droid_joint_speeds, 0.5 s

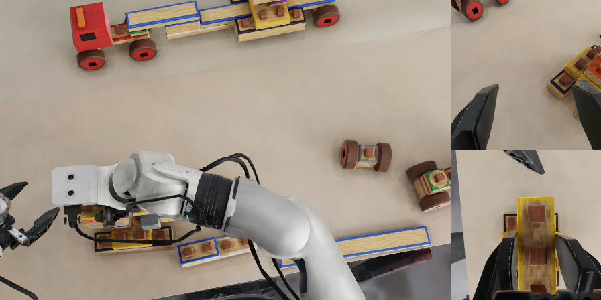R joints -118 -2 76 41 73 56 35, 261 179 146, 0 48 -88, 100 0 0, 31. L joints -48 107 -77 9 -86 -16 -48, 287 281 120, 65 -56 -51, -65 -76 0, 62. Camera 70 17 929, 31 -3 -95, -10 -100 0

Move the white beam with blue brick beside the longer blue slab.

[-0.01, -0.03, -0.04, -0.01, 0.00, -0.02, -0.01, 0.41, 0.00, 0.00, 0.00, 0.00, 0.00, 0.00, 0.00, 0.23]
